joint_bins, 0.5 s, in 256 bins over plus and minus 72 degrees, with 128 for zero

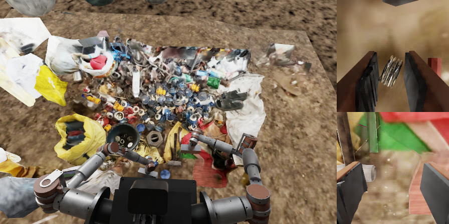R joints -45 67 20 -83 51 83 66, 370 -215 157, 0 0 -100, 0 -100 0, 48. L joints 29 101 48 -60 -121 46 125, 144 97 21, -48 4 -88, 22 97 -8, 21. Camera -3 -42 1522, 47 0 -88, 4 -100 2

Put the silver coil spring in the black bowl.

128 128 128 128 128 128 128 167 128 128 128 128 128 128 128 37
